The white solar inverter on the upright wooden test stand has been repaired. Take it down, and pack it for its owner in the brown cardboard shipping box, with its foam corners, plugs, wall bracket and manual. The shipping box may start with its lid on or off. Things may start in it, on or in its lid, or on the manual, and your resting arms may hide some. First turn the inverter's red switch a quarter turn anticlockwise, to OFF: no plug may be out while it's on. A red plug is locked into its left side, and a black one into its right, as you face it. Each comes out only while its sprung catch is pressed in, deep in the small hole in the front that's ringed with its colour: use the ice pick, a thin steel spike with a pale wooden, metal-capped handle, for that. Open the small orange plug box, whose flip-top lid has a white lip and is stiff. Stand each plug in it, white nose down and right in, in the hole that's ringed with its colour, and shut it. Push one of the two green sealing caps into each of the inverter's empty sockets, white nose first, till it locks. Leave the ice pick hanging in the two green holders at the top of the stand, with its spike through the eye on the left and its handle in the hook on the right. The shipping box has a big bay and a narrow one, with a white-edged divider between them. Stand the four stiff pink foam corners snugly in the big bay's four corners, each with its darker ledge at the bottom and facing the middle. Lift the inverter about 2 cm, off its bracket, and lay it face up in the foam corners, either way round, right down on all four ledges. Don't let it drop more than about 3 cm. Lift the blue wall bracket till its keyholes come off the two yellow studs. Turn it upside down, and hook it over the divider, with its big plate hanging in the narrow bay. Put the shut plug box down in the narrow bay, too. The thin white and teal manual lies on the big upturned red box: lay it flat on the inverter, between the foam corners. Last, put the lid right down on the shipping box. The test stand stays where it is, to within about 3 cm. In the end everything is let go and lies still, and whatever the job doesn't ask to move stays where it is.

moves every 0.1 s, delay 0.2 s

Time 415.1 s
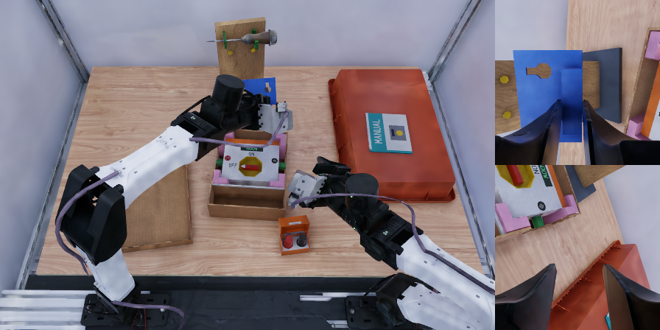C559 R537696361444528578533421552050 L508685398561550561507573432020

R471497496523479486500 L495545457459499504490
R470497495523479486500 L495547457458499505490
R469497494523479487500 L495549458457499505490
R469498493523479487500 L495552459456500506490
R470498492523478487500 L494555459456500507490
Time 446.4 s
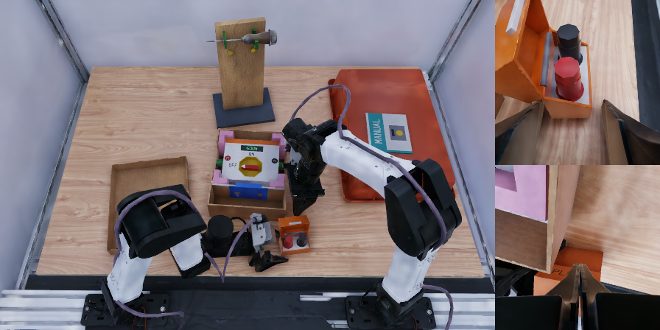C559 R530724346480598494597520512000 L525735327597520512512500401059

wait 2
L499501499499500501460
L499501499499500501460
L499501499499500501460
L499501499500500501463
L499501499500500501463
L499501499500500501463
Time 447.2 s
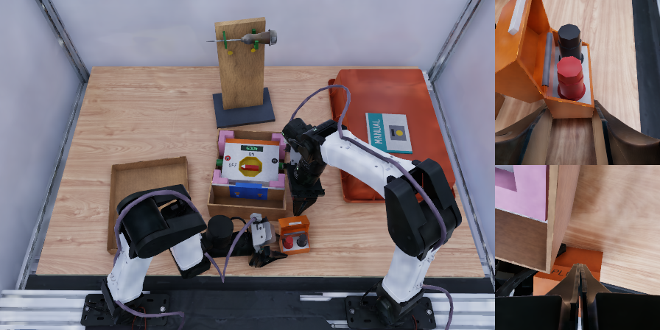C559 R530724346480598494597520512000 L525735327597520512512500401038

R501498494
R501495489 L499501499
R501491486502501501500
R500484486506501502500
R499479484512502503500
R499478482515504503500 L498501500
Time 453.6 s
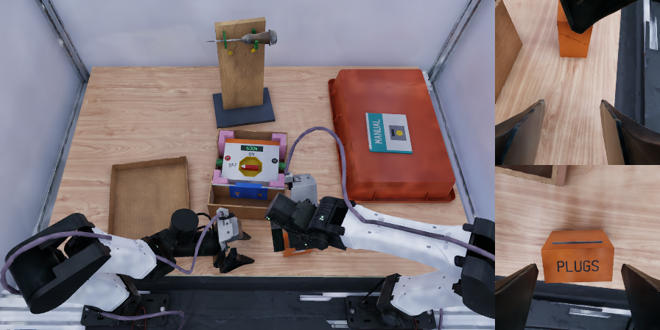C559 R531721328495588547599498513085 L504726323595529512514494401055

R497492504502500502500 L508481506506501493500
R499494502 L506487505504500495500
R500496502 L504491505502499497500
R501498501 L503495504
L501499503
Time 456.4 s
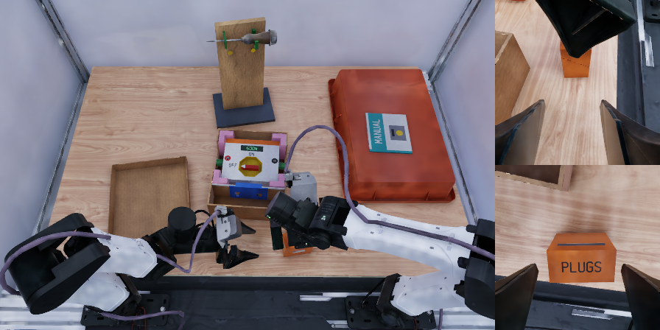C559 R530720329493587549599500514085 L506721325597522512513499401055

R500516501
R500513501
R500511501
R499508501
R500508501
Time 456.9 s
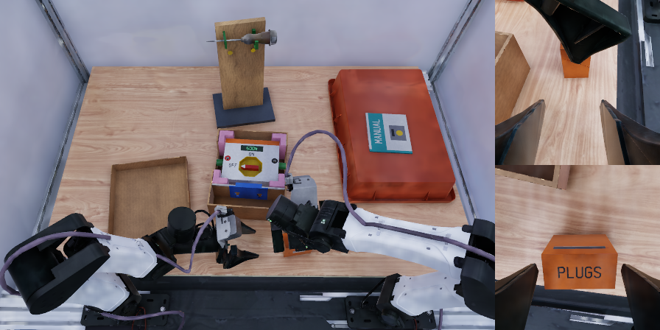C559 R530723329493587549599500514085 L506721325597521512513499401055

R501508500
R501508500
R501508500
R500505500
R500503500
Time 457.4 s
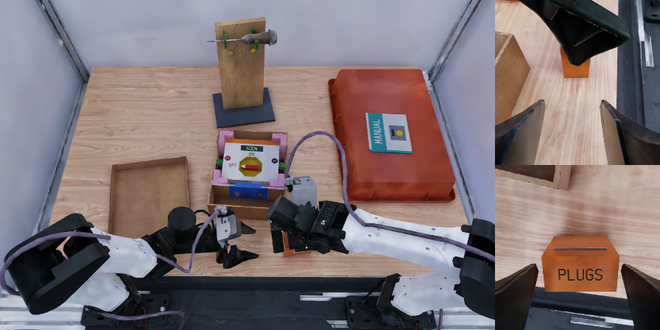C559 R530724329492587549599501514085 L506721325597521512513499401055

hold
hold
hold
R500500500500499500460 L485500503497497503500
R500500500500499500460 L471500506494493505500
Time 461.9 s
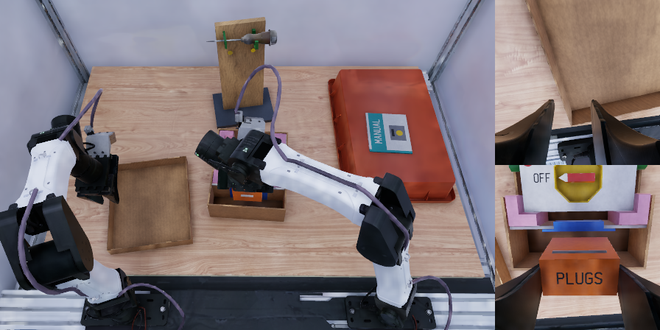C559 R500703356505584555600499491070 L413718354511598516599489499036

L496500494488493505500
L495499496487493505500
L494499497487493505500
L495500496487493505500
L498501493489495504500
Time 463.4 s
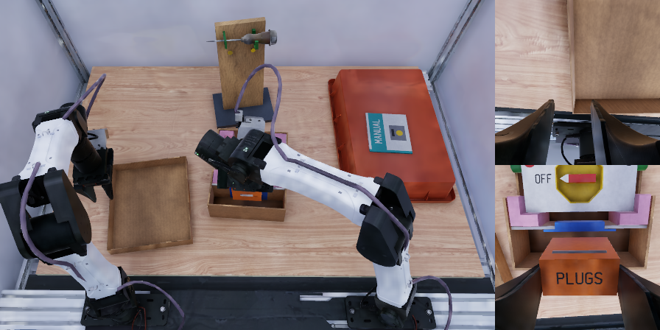C559 R500703356505584555600499491070 L410718355501600500599499514036

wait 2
R499502500
R499504499499500501490
R499505499
R499507499499501502490
R498511498
R498516498
R498522499498500502490
R498525499497500502490
R497526500497500503490
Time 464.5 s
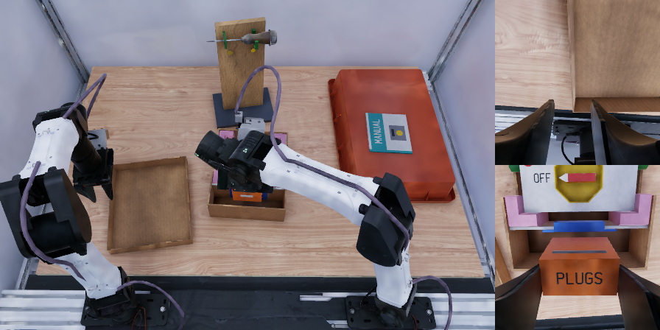C559 R501705356506584554600499491070 L410718354501600499599499514036

R497528501497500503490
R498532501497500502490
R499533502497501502490
R498528502497500502490
R498527502497500502490
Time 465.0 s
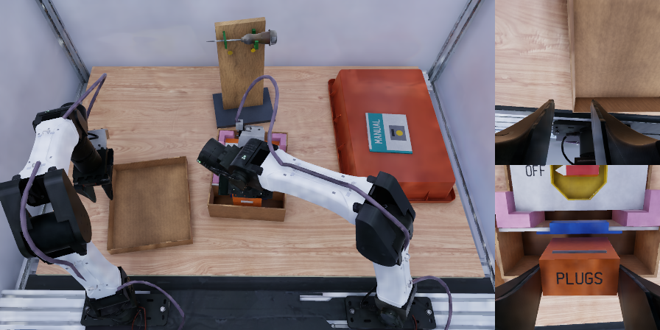C559 R500712356505585553600499491070 L410718354501600499599499514036

R498525502497500502490
R499525501497500501490
R500524500497500501490
R501523499497500500490
R501522499
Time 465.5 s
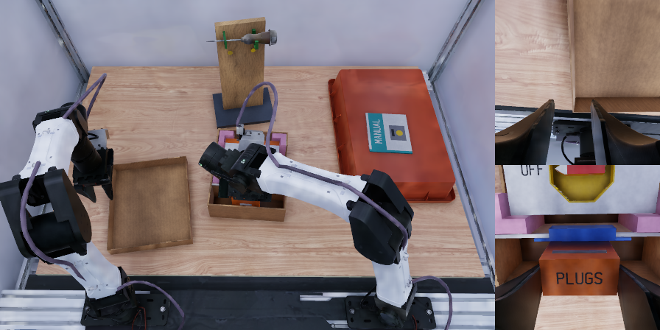C559 R500717356504585552600501491070 L410718354501600499599499514036

R501521500
R502522499
R503520499
R503517499
R502514499
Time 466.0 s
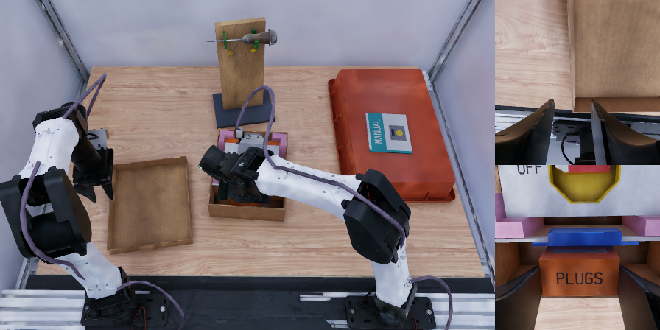C559 R499721356504586551600500491070 L410718354501600499599499514036

R502513499
R502513499
R503514499
R503512499
R502508499
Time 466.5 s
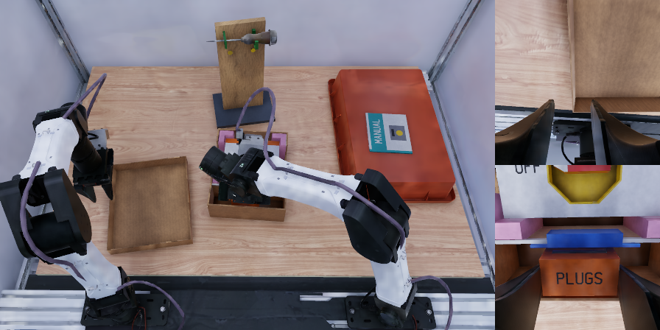C559 R499722357504586551600501491070 L410718354501600499599499514036

R499503499
hold
hold
hold
hold
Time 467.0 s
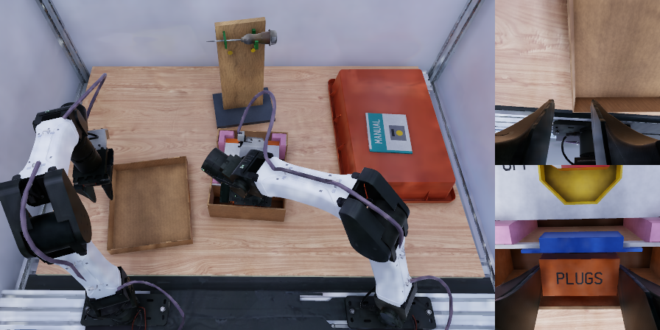C559 R500724356504587550600501491070 L410718354501600499599499514036

hold
R500500498500499500514
R500500498500499500513
R500487498500499500512
R500474498
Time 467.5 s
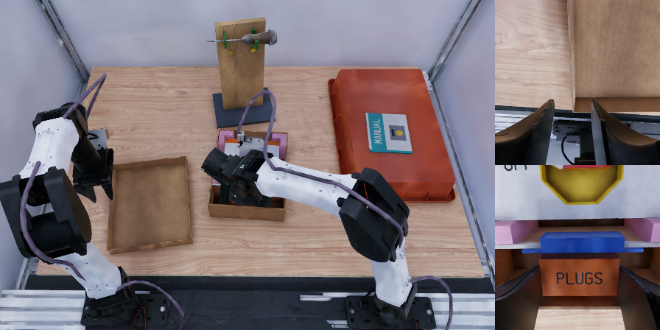C559 R500724357504587550600501491080 L410718354501600499599499514036

R503457496
R503440495
R517448503500500501495
R532461511500501500495
R544475517
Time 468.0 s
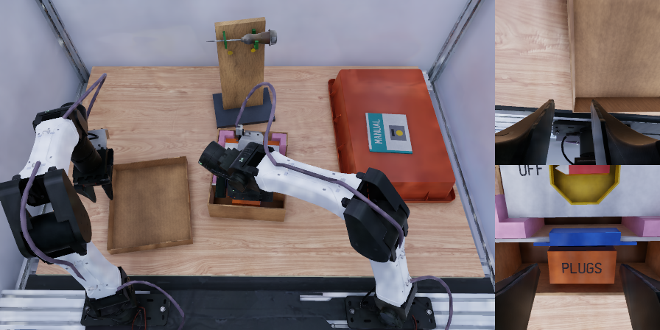C559 R499715357503587550600501492081 L410718354501600499599499514036

R538485515
R537493514498499498494
R532494514499497499494
R536494518
R528490518501498502500
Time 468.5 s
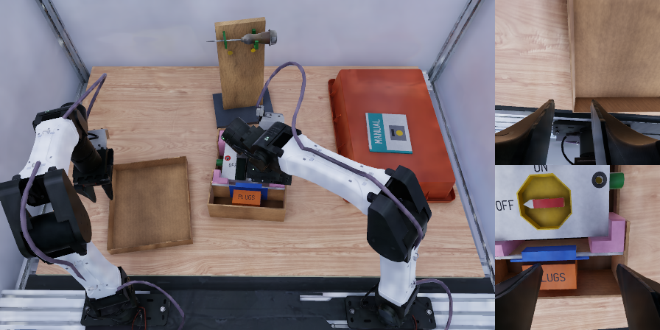C559 R512711364506587549599498490072 L410718354501600499599499514036

R529488521502499503494
R527488521503498503494
R533491523502497503500
R527491519502498503500
R527490521503498503495
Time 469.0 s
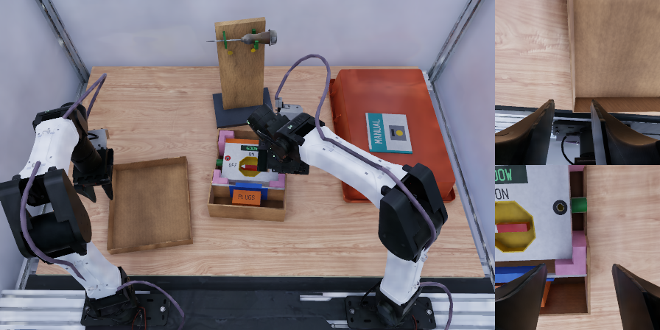C559 R525711372507588548599497490067 L410718354501600499599499514036

R526490521503497503495
R531490524503497503500
R526490520503497503500
R528489521503498503494
R526489521503496503494
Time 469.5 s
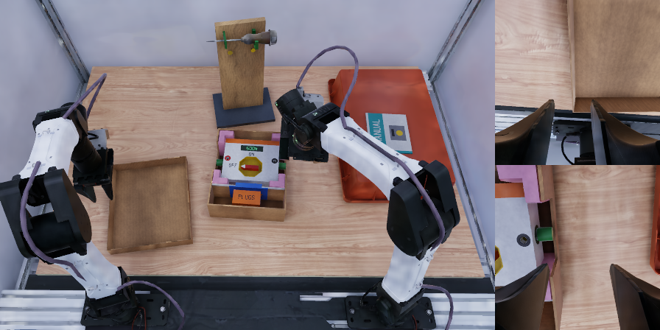C559 R539711381508588548599498488062 L410718354501600499599499514036

R531489525503497503495
R525489521503497502500
R526489523503498502494
R523489525503496502494
R528489531504497503500
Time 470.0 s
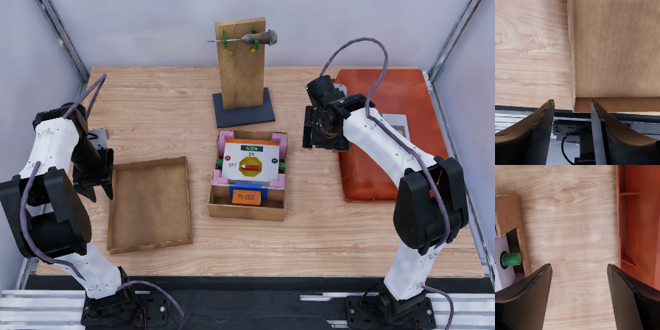C559 R551711387508588547599497488055 L410718354501600499599499514036

R523490529504497503500
R525492530504498502495
R523492530503496502495
R528491535504497502500
R523491530504497502500
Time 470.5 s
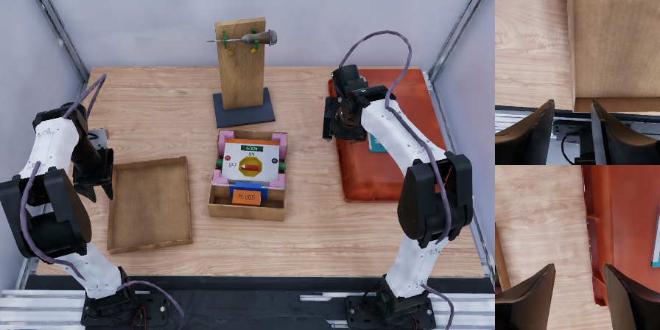C559 R562711394507588547599498490047 L410718354501600499599499514036

R527492528504498502494
R526491529504497502494
R530490534504497502500
R526491529503498502500
R527493526502498502500
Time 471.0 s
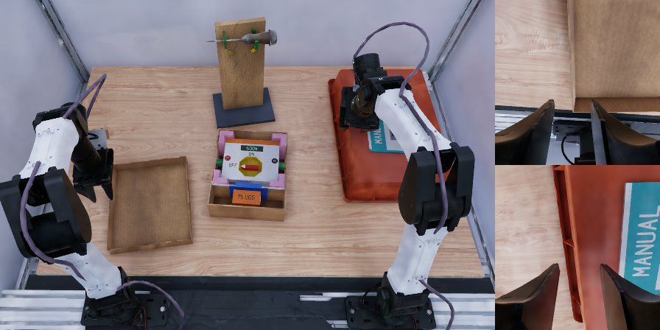C559 R574710404506587549600498490041 L410718354501600499599499514036

R526494523501497502500
R531493527501497502500
R526494521501498501500
R526495519
R522496515500497501500
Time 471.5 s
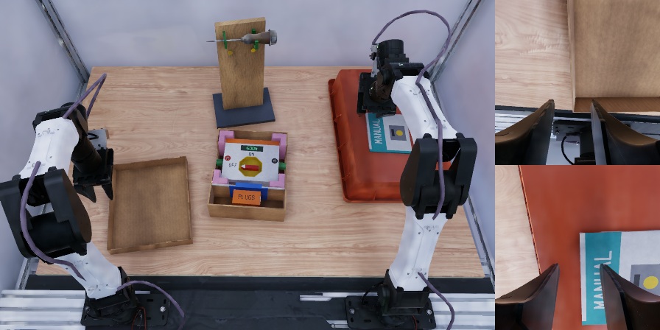C559 R587710415506586551599499490041 L410718354501600499599499514036

R522494518500497502500
R522495516500498502500
R519496512
R511496507
R505500504500498502500
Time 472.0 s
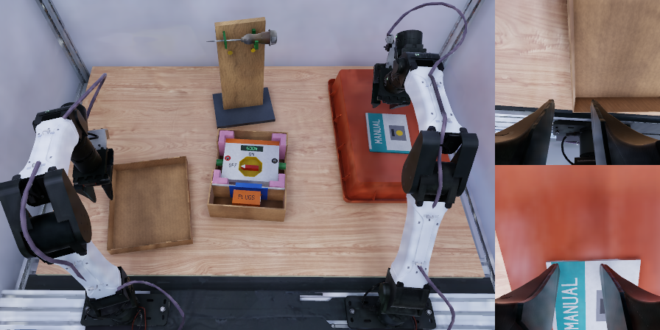C559 R596710421507586551599498490041 L410718354501600499599499514036

R502502503500498502500
R502504503
R503507504
R504509504
R504511505
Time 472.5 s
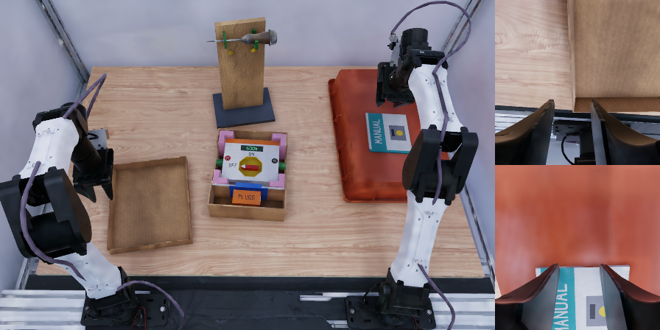C559 R597710422506586551600498491041 L410718354501600499599499514036

R504510506
R503509505
R502507505
R501505504
R501504504
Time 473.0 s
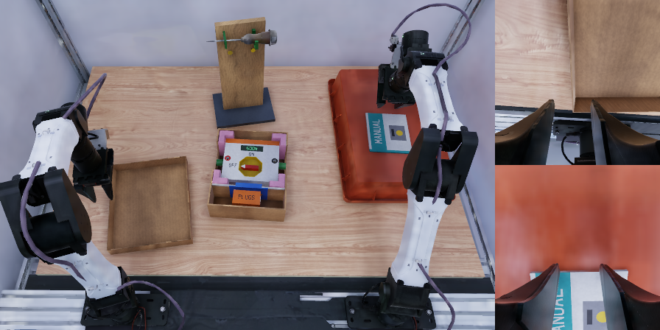C559 R598712422506586550600498491041 L410718354501600499599499514036

R501504503
R501504503
R501504503
R500504502
R500502501
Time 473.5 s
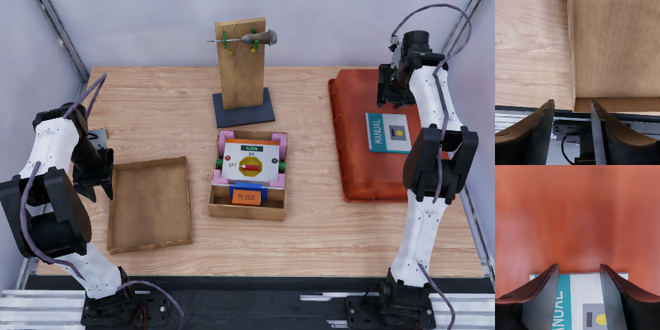C559 R599713423505586551600499492041 L410718354501600499599499514036

hold
hold
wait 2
R499504499
R499510499
R499511499
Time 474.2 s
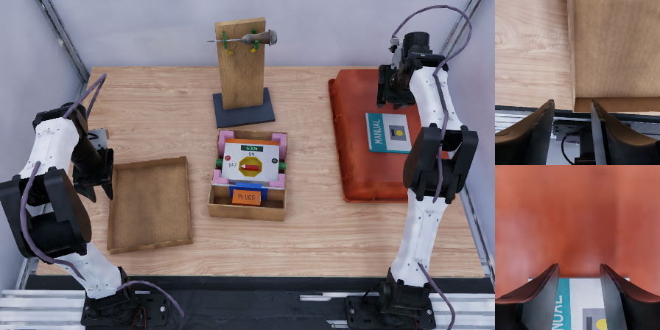C559 R598714423504586551600500492041 L410718354501600499599499514036

R499507501
R498503494
R498503485
R497503478
R496503472496500501500
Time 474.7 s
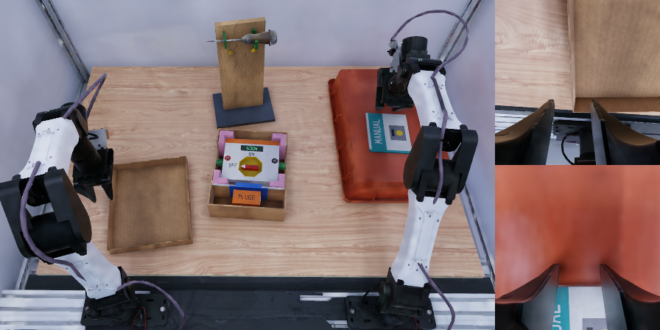C559 R599717424505584554600500492041 L410718354501600499599499514036

R496503468495500501500
R496504466494500501500
R497504464494500501500
R497504464494500501500
R497504464494500501500
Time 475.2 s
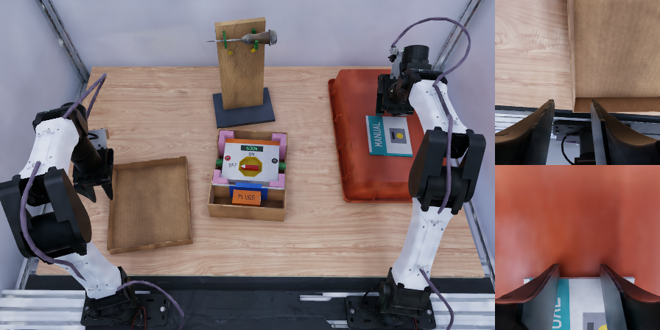C559 R598717417505583555600499493041 L410718354501600499599499514036

R498504464494501501500
R498504465494501501500
R497504465494501501500
R497504465494501501500
R497504464494500501500
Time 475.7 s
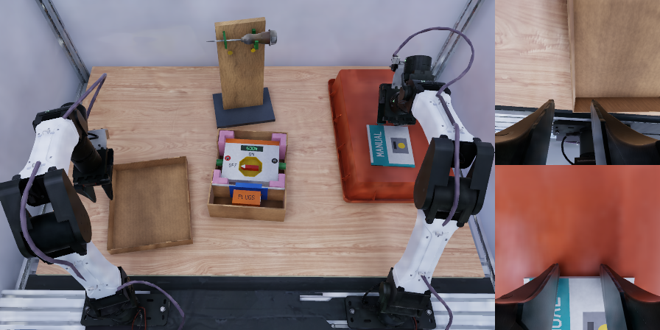C559 R597717409505583555600499493041 L410718354501600499599499514036

R497504464494500501500
R497504464494500501500
R498504471494501501500
R498504472494501501500
R498504474494501501500
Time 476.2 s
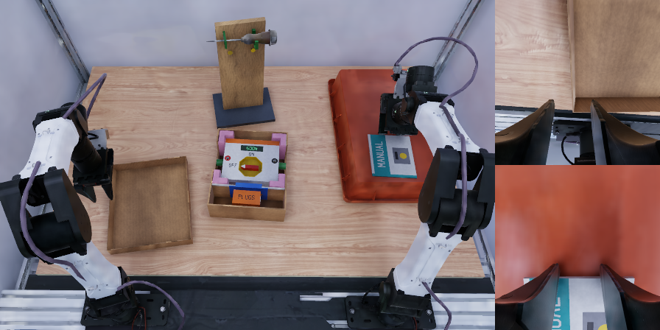C559 R597717401504583555600499493041 L410718354501600499599499514036

R498504472494501501500
R498504474494501501500
R498504476494500501500
R498504476494500501500
R498504475494500501500
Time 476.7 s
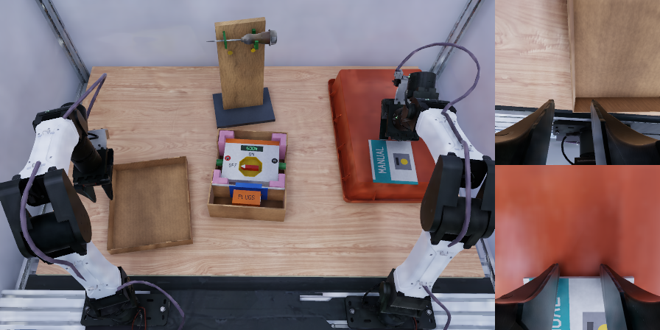C559 R597717398504583555600499493041 L410718354501600499599499514036

R498504474494501501500
R498504476494501501500
R498504479494501501500
R498504482494501501500
R498504483494501501500
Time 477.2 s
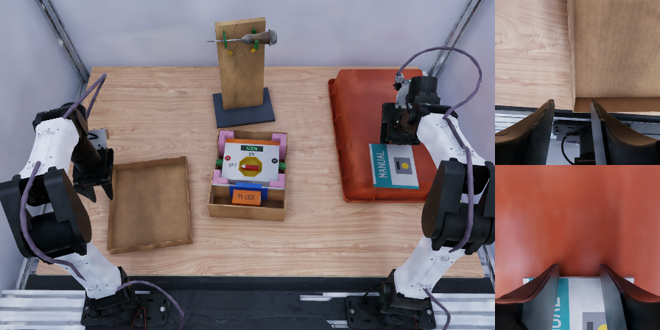C559 R596717395504583555600499493041 L410718354501600499599499514036

R498504483494501501500
R498504484494501501500
R499504486494501501500
R499503490496501501500
R499503494497500501500
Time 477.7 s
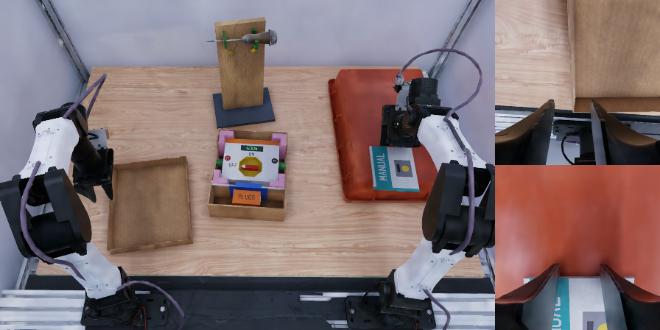C559 R596717392504584553600500493041 L410718354501600499599499514036

R499503496
R500503498
R500503499
R500503499
R500502500
R500502500
R500502500
R500502500
hold
R500502500
R500502500
R500502500
R500502500
R500491502
R501479504
R499470494501504504500
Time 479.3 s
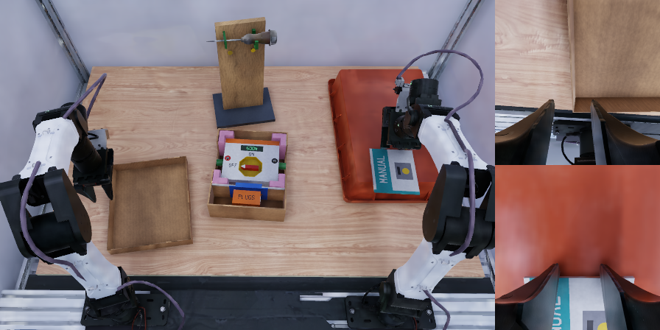C559 R596717391504585552600500493041 L410718354501600499599499514036

R498461489505508507500
R497458484512513511500
R495454479517516513500
R494458475519518515500
R493463478520519516500
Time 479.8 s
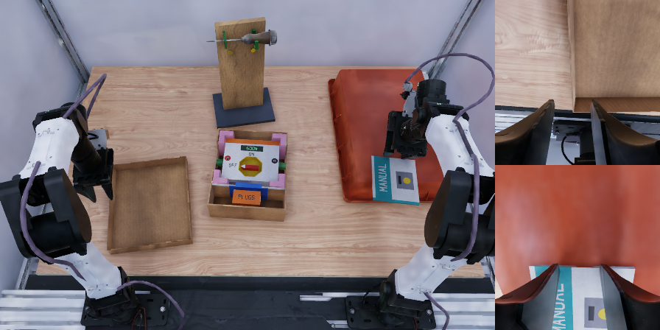C559 R596712379500589545598509482041 L410718354501600499599499514036

R493468483520519517500
R493471485519518517500
R495470490520518517500
R496470493521518516500
R497473495521518516500
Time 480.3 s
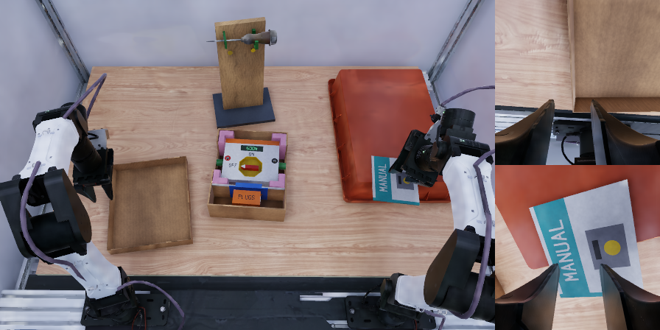C559 R594707362495584554586531459041 L410718354501600499599499514036

R497475496521518515500
R499476500522518515500
R501477503522518514500
R502479506522517514500
R503480508522517513500
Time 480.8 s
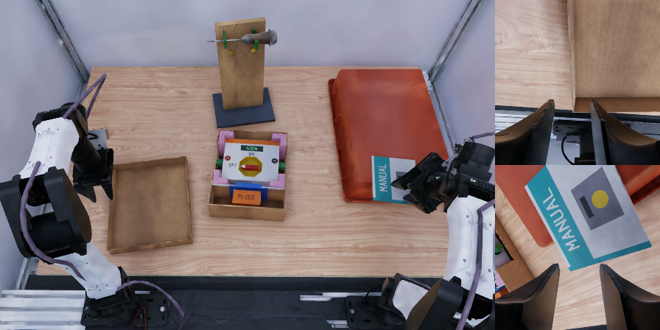C559 R592707351493578563563552442041 L410718354501600499599499514036

R504483510522517513500
R506484511522517512500
R507485513522517512500
R508485515522517511500
R509486516522517511500
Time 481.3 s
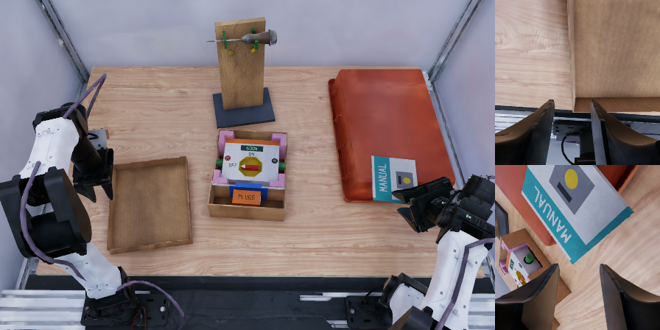C559 R591711346495570572532569435041 L410718354501600499599499514036

R510487517522517510500
R512487518521517510500
R513486519521517508500
R513481519519512504500
R512477522517507499500
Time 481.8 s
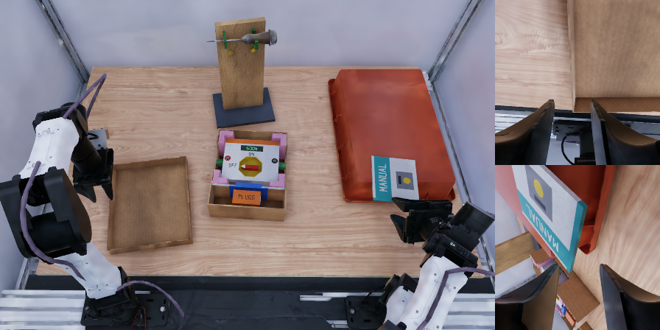C559 R591718345500562579500579438041 L410718354501600499599499514036

R513474525515503494500
R512475526514501492500
R511479525512500492500
R511481524512500491500
R512480524512501490500
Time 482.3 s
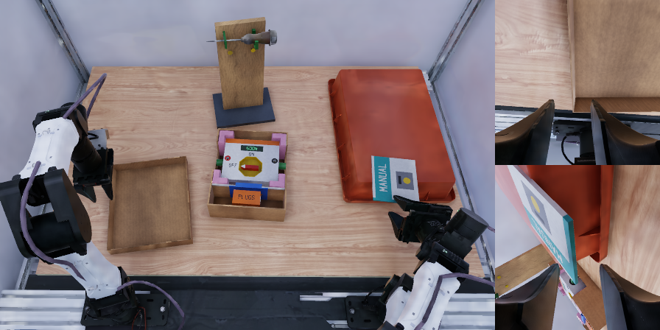C559 R592719348501558581489581442041 L410718354501600499599499514036

R512479523512500490500
R511476521512500490500
R512475519512500490500
R511474517512500490500
R510475516512500490500
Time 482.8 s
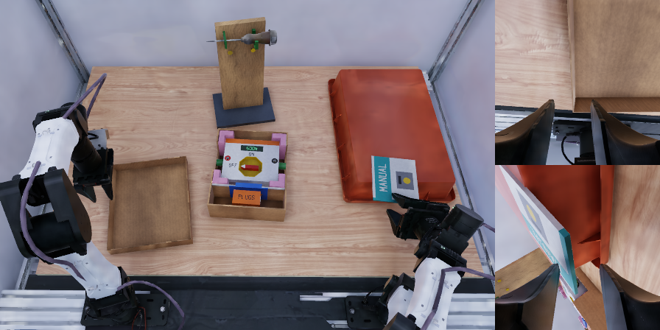C559 R592720350502558581488581442041 L410718354501600499599499514036

R509475516512499490500
R509476515511499490500
R508477514511499491500
R508479512510500492500
R507481510508500493500
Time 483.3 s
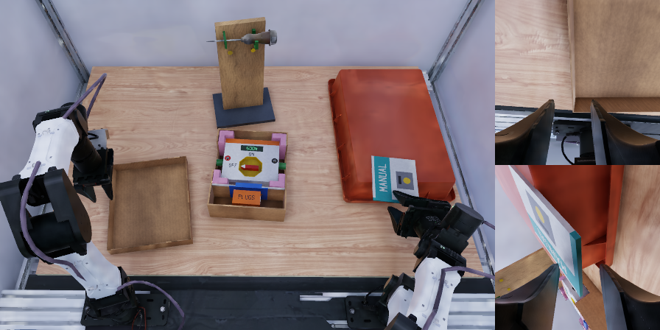C559 R593719351503556583491583445041 L410718354501600499599499514036

R506486508506500495500
R504490505504500497500
R503492504503500498500
R502494502
R501496502
